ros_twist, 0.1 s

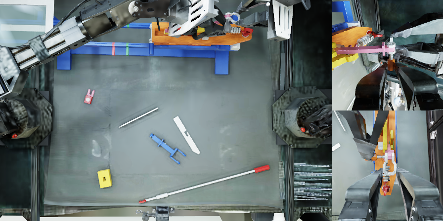R 231 -181 292, 0 58 -81, 100 -2 -1, 19. L 201 -147 293, -3 -90 -44, 0 -44 90, 9. Camera 10 -13 839, 2 0 -100, 0 -100 0

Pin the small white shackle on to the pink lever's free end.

right_twist: {linear: {x: -0.007, y: 0.002, z: -0.001}, angular: {x: 0.00, y: 0.00, z: 0.00}}
right_gripper: {position: 0.000}
left_twist: {linear: {x: 0.014, y: 0.001, z: 0.003}, angular: {x: 0.00, y: 0.00, z: 0.00}}
left_gripper: {position: 0.000}
